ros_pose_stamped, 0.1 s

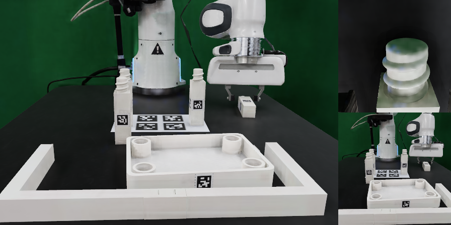R 188 221 29, 14 -2 -99, 20 98 1, 51. Camera 1004 -89 232, -95 13 -28, 13 99 1
pose: {position: {x: 0.1879, y: 0.2211, z: 0.0291}, orientation: {x: 0.101, y: 0.992, z: -0.003, w: 0.070}}
gripper: {position: 0.0511}

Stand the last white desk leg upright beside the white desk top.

pose: {position: {x: 0.1962, y: 0.2211, z: 0.0211}, orientation: {x: 0.104, y: 0.991, z: -0.008, w: 0.088}}
gripper: {position: 0.0516}
